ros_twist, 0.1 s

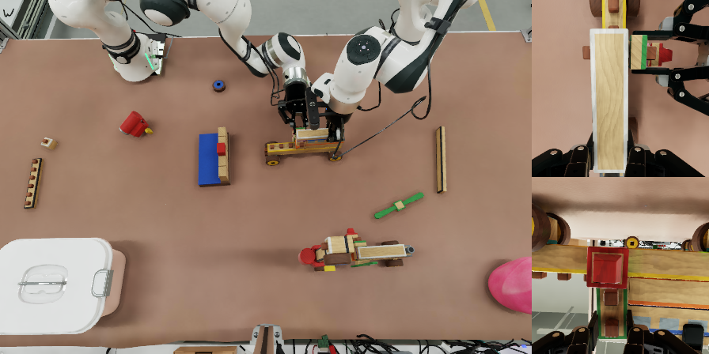R 360 125 122, 100 5 -1, -5 100 -6, 31. L 386 218 138, 1 -1 -100, -100 -5 -1, 32. Camera 830 28 933, -35 -2 -94, 0 100 -2

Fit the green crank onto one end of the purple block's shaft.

right_twist: {linear: {x: -0.126, y: 0.036, z: -0.038}, angular: {x: -0.03, y: 0.07, z: 0.19}}
right_gripper: {position: 0.000}
left_twist: {linear: {x: 0.078, y: 0.012, z: 0.028}, angular: {x: -0.05, y: -0.04, z: 0.05}}
left_gripper: {position: 0.000}
